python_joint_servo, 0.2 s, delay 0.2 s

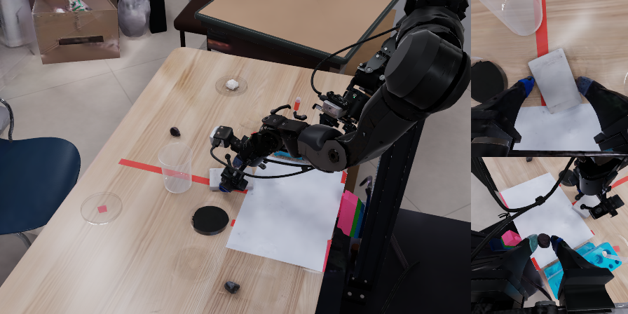R joints -15 52 -46 107 17 6 -9, 143 -52 97, 35 65 -67, 88 -48 0, 23. L joints -25 9 39 42 -23 28 31, 346 -1 12, 51 -4 -86, -8 -100 0, 76. Camera 77 856 912, 21 -70 -68, -96 -29 1
right.servo_j([-0.262, 0.915, -0.809, 1.865, 0.288, 0.113, -0.164])
right.gripper.move(0.023)
left.servo_j([-0.433, 0.160, 0.682, 0.733, -0.394, 0.483, 0.546])
left.gripper.move(0.076)

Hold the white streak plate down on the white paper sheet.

right.gripper.move(0.000)
left.servo_j([-0.410, 0.126, 0.695, 0.842, -0.378, 0.505, 0.632])
left.gripper.move(0.035)
